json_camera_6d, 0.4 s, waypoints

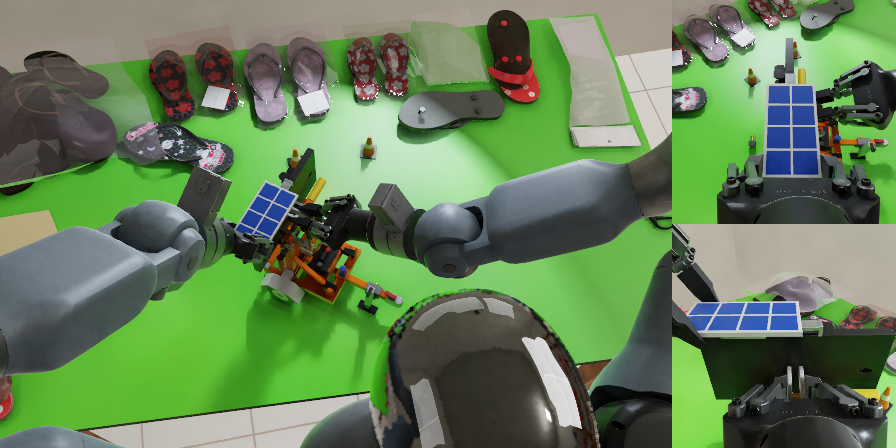R -68 -15 1123, -76 -12 63, 46 -80 40, 18. L -127 19 1039, 25 -1 97, 89 41 -22, 60. Camera 1206, 0 -44 -90
{"right": {"position": [-0.068, -0.015, 1.123], "rotation": [-0.456, -0.594, -0.663, 0.458, -0.795, 0.397], "gripper": 0.018}, "left": {"position": [-0.127, 0.019, 1.039], "rotation": [0.392, -0.914, -0.106, 0.886, 0.406, -0.222], "gripper": 0.060}}

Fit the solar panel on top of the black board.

{"right": {"position": [-0.068, -0.015, 1.123], "rotation": [-0.454, -0.595, -0.663, 0.464, -0.794, 0.394], "gripper": 0.000}, "left": {"position": [-0.121, 0.009, 1.042], "rotation": [0.393, -0.914, -0.106, 0.886, 0.407, -0.222], "gripper": 0.019}}
